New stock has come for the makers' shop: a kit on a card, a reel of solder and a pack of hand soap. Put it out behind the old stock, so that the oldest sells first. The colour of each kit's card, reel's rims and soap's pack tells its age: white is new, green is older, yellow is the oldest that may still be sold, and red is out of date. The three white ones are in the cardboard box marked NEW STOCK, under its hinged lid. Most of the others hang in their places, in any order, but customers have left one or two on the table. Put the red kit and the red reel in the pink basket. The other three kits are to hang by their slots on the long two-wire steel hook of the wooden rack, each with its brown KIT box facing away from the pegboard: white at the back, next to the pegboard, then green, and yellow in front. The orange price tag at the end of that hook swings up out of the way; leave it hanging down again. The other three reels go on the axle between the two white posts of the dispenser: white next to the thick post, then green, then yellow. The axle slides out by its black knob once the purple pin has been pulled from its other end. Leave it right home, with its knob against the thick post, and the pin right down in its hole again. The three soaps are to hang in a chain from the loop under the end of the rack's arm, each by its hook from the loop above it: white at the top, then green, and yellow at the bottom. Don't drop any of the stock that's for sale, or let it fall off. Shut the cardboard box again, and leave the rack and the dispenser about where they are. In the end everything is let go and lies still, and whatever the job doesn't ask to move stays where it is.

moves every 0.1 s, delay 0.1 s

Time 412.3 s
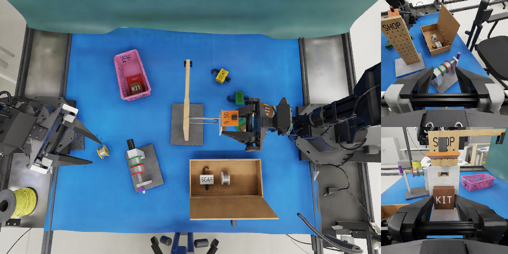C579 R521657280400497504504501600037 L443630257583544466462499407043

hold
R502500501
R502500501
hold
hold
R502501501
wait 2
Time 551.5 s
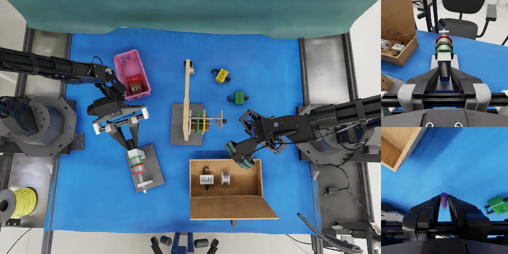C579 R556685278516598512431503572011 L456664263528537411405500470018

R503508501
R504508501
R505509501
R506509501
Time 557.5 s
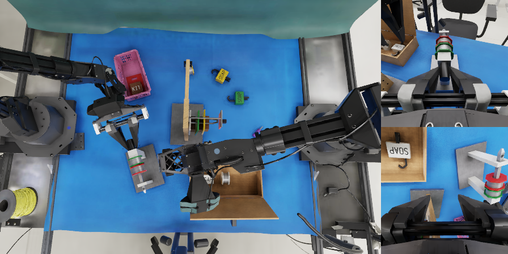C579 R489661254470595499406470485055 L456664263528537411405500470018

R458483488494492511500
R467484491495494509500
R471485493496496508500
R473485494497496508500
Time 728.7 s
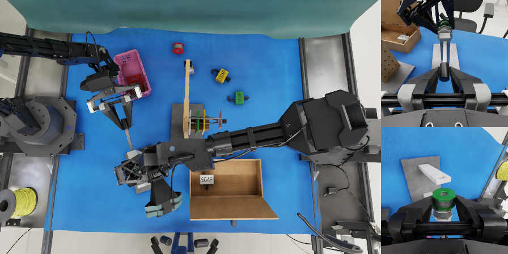C579 R460664245455587481417451472037 L451664278529535411405501469018

R499500509 L501500490
R500500500500500500490 L500500500
R500500500 L500500500
hold
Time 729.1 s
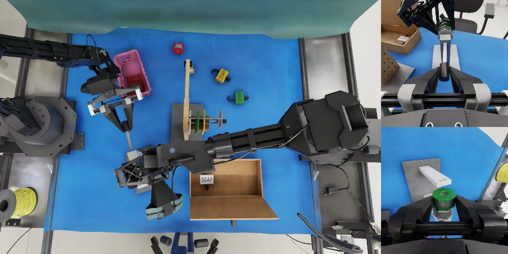C579 R460664244455587480418451471037 L451663276529535411405501469018

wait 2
L498501499500499501500
L496502499499498501500
L496502499
L496502500
L497502500
L497502500
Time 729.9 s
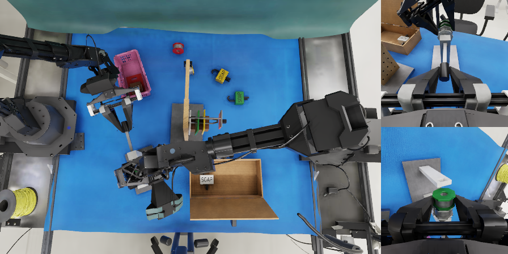C579 R460664244455587481418451471037 L451663276530534411405500468018

L497501500
L498501500
L498501500
L498501500
L498501500
L498501500
L498501500
L498501500
L498501500
L498501500
L499501501
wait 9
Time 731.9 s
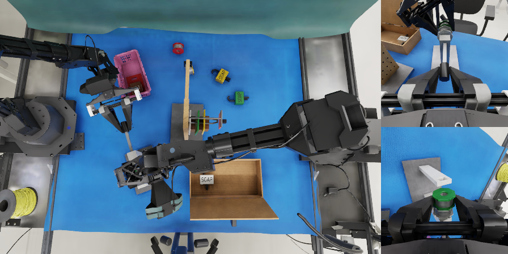C579 R460664244455587481418451472037 L451664276530534411405500468018

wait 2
R500500502
R499500503 L500501501
R498499505
R498497505501500501490
R497496504
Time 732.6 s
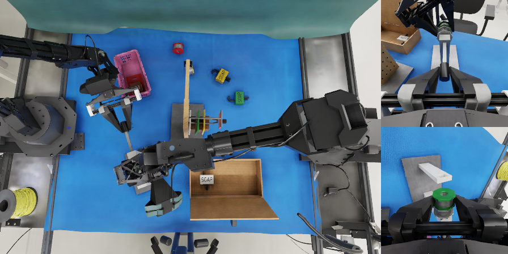C579 R460664246455587481417451472037 L450664276530535411405499468018

R498496501 L498501499
R499497500 L497501497500499500500
R499499502 L498501495
R500501502501500500490 L500500493
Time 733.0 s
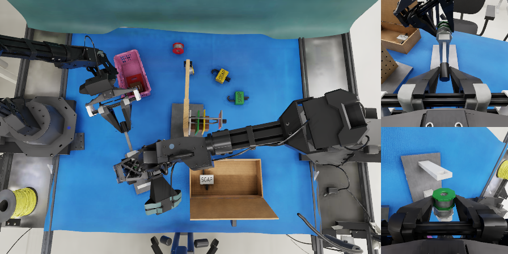C579 R459664247455587482417451472037 L450664276531535412406499467018

L502500491
L503500489
R500501502 L502499491
L501499494
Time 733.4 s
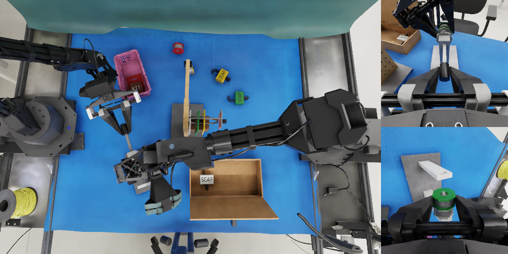C579 R459664247455587482418451472037 L451664274531535412406499466018

L501499497
L500500497
L500499497
L500500497
L500500497
L500500497
L501499497
L502498497
L501499498
hold
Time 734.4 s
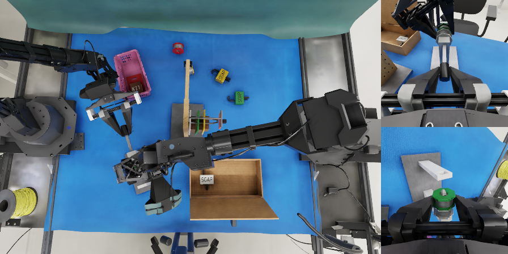C579 R459664247454587482418451471037 L451664273531535412406499466018

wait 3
L501498500
hold
R500501500500500500517
R500501500500500500517
R500501500499500499512
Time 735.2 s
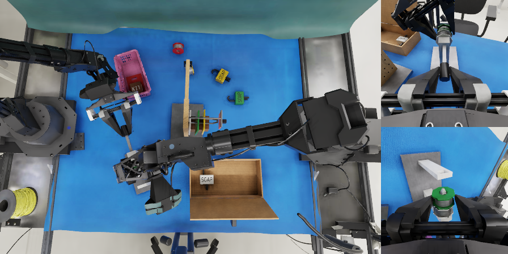C579 R459664249454587483418451472051 L451664273531535412406499467018

R502501494
R503501489
R503500487
R503500486
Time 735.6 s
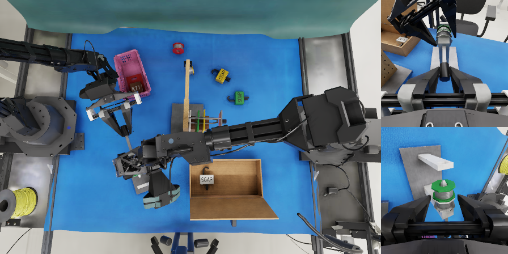C579 R459664251454587483417451473052 L451664273531535411406500467018

R503500487
R503501487
R503501486
R502501489
R502501490
R501500494
R500500497
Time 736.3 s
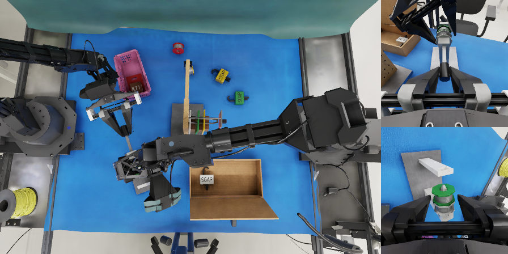C579 R459664248455587482417451472052 L451664273531535411406500467018

R500501497
R500500497
hold
hold
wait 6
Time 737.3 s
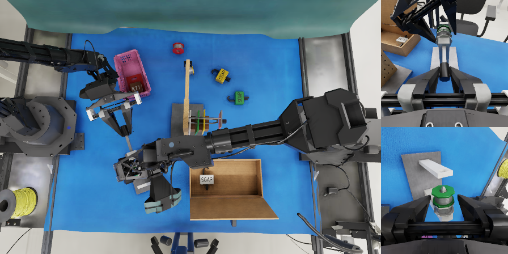C579 R459664248455587482417451472052 L451664273531535411406500467018

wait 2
R505490503501500500508
R510479504500500500508
R512469512500503500505
R512462519498507499500
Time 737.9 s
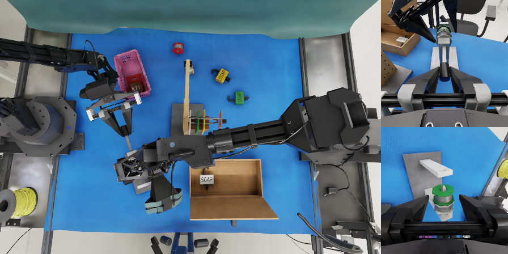C579 R461660248455587482417451472060 L451664273531535411406500467018

R503467529497513499500
R494473540496518498500
R491478536497516500500
R490476538497517501500
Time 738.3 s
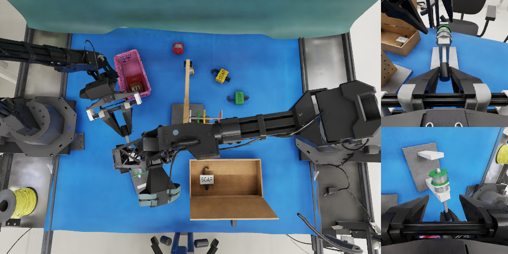C579 R461651257454588485413452488060 L451664273531535411406500467018

R490473540496520501500
R495467546496523501500
R500463551496524501500
R511460554496524500500
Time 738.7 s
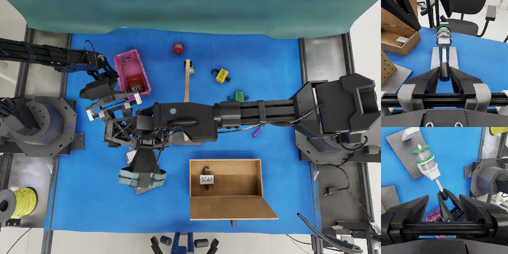C579 R459644270452587493413453512060 L451664273531535411406500467018

R519453555497524500500
R522457551498521500500
R522466545498518500500
R522473542499516499500
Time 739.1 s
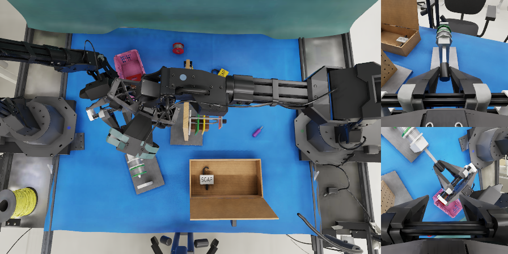C579 R465632286452588501418455535060 L451664273531535411406500467018

R516481529499511499500
R515486531500511499500
R516487536500513499500
R517484544500516499500
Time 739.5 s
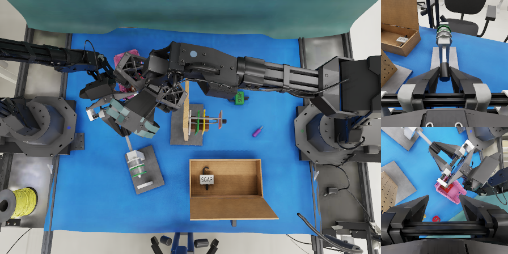C579 R469629295455589507422457546060 L451664273531535411406500467018

R514487536500512500500
R512489536500512500500
R511491538500514500500
R512492544501516500500
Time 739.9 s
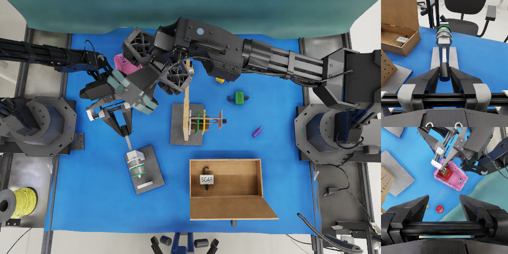C579 R473627307458590512429459557060 L451664273531535411406500467018

R510495537501512500500
R509501538501512499500
R508507539500513498500
R507512543500515498500
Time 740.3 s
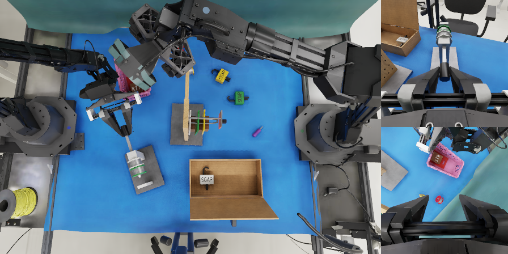C579 R476626318460590519438459566060 L451664273531535411406500467018

R507511536500512498500
R507515535500512498500
R508520535499513497500
R508525538498514497500
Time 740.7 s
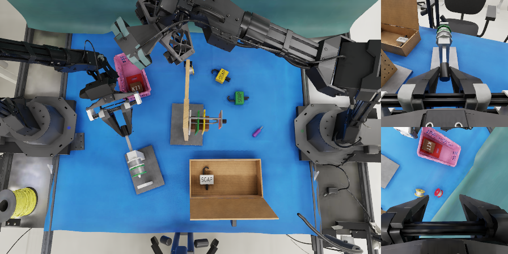C579 R478630329465591523446461575060 L451664273531535411406500467018

R508520532499511497500
R509523528498510497500
R510529524497511496500
R511537524495512495500
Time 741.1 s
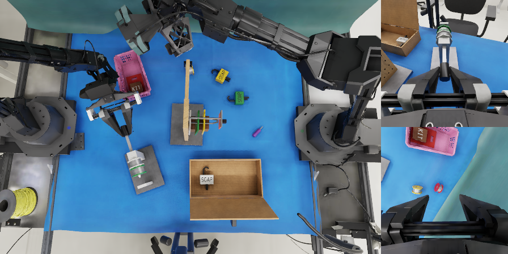C579 R480637338470592524455464581060 L451664273531535411406500467018

R511531519496509495500
R515535514495509494500
R516540507493509493500
R518546505492509492500
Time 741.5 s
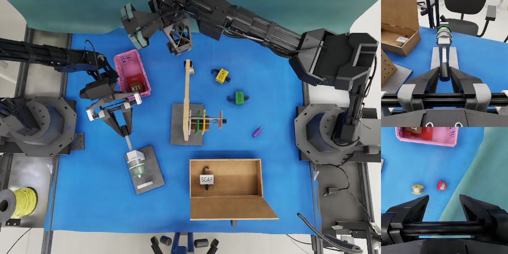C579 R483647342477595522462471588060 L451664273531535411406500467018

R515537505493507493500
R517535501493507493500
R520539496492507492500
R522542493491508491500
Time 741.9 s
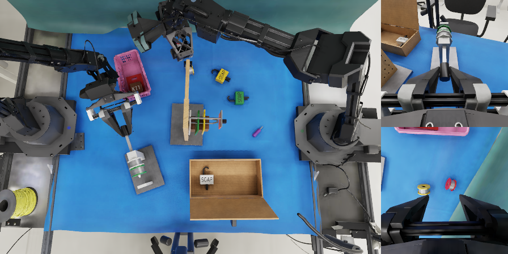C579 R487658341485598515466481592060 L451664273531535411406500467018

R519534496493506493500
R519529496494505493500
R518526495494505494500
R517524495494505494500
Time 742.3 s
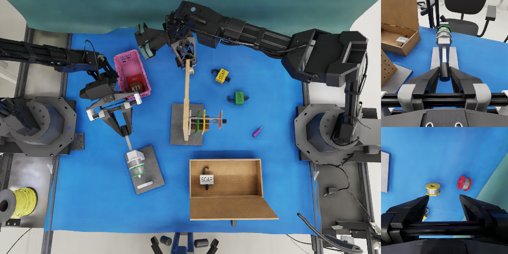C579 R491667338492599508470489595060 L451664273531535411406500467018

R516522496495505494500
R514518498496504495500
R514516498497503495500
R513515499497503496500
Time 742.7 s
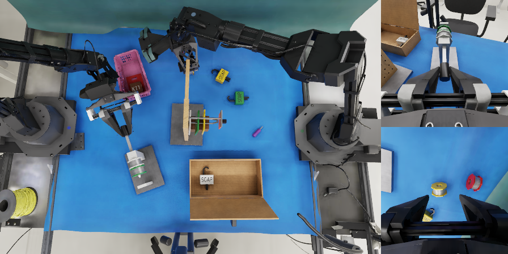C579 R494671336495600505472494596060 L451664273531535411406500467018

R513515499497503496500
R512514499497503496500
R512514500497503496500
R511512500497503496500
